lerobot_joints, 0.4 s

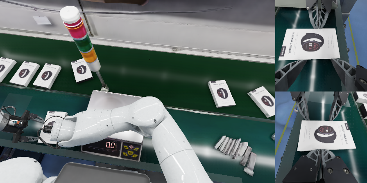R joints -20 -115 -21 -77 88 40 -23, 186 358 29, 8 54 -84, 99 0 10, 0. L joints 39 15 3 -89 -25 -31 -55, 178 471 28, 3 -46 -89, -100 -8 0, 69. Camera 99 -42 791, 43 6 -90, 14 -99 0
{"right_j1.pos": -20.0, "right_j2.pos": -114.9, "right_j3.pos": -20.8, "right_j4.pos": -77.1, "right_j5.pos": 88.3, "right_j6.pos": 39.6, "right_j7.pos": -22.8, "right_grip.pos": 0, "left_j1.pos": 39.2, "left_j2.pos": 15.4, "left_j3.pos": 3.5, "left_j4.pos": -88.7, "left_j5.pos": -24.9, "left_j6.pos": -30.6, "left_j7.pos": -55.4, "left_grip.pos": 88}

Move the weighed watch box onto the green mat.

{"right_j1.pos": -23.5, "right_j2.pos": -113.6, "right_j3.pos": -20.5, "right_j4.pos": -76.6, "right_j5.pos": 84.0, "right_j6.pos": 39.1, "right_j7.pos": -21.9, "right_grip.pos": 0, "left_j1.pos": 39.9, "left_j2.pos": 13.3, "left_j3.pos": 4.7, "left_j4.pos": -86.2, "left_j5.pos": -25.2, "left_j6.pos": -33.1, "left_j7.pos": -54.3, "left_grip.pos": 87}
